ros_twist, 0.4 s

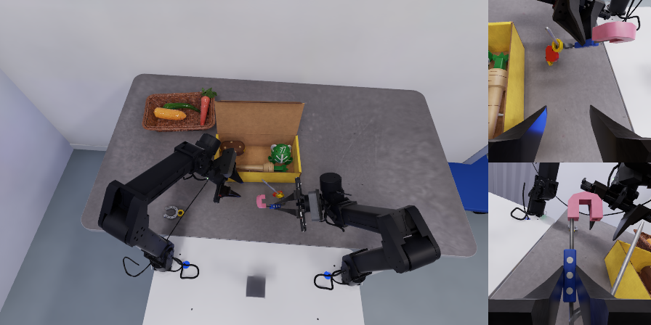R 181 -55 104, -9 98 -20, 93 15 33, 14. L 226 74 123, -11 -71 -69, -99 11 5, 48. Camera -160 45 957, 50 2 -86, 7 -100 2

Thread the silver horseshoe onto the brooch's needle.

right_twist: {linear: {x: -0.001, y: 0.000, z: 0.001}, angular: {x: 0.00, y: 0.00, z: 0.01}}
right_gripper: {position: 0.000}
left_twist: {linear: {x: -0.030, y: 0.135, z: -0.029}, angular: {x: 0.28, y: -0.03, z: 0.07}}
left_gripper: {position: 0.055}
